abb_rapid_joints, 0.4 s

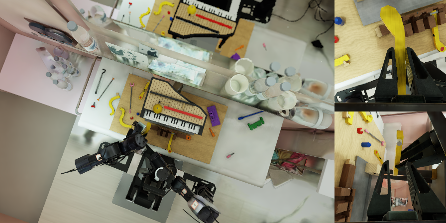R joints 70 98 -64 -20 -12 -80, 188 104 226, 50 83 -25, 22 16 96, 20. L joints -45 92 -103 69 9 -31, 239 137 223, 43 -28 -86, -24 -95 19, 13. Camera 329 46 1296, 6 2 -100, 36 -93 0
T_ROB_R: MoveAbsJ [69.8,98.2,-64.0,-20.0,-11.6,-80.2], vmax, fine, tool0;
T_ROB_R: g_MoveTo 19.8;
T_ROB_L: MoveAbsJ [-45.2,92.0,-102.6,68.6,8.8,-30.7], vmax, fine, tool0;
T_ROB_L: g_MoveTo 12.7;

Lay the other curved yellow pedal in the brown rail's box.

T_ROB_R: g_MoveTo 19.1;
T_ROB_L: MoveAbsJ [-47.3,92.7,-102.0,66.8,9.4,-32.1], vmax, fine, tool0;
T_ROB_L: g_MoveTo 0.4;
